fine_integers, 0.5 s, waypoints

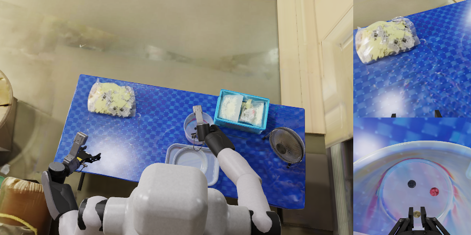R 420 -90 28, 17 2 -99, 17 -98 1, 12. L 269 421 174, 53 -22 -82, -41 -91 -1, 70. Camera 16 5 1548, 31 2 -95, 7 -100 0
42010,-8968,2795,-31117,-2736,-2687,1200,26889,42092,17441,28281,-6097,8949,7040

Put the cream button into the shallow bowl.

39396,-9248,14773,-31061,-2778,-2686,348,26889,42092,17441,28281,-6097,8949,7040
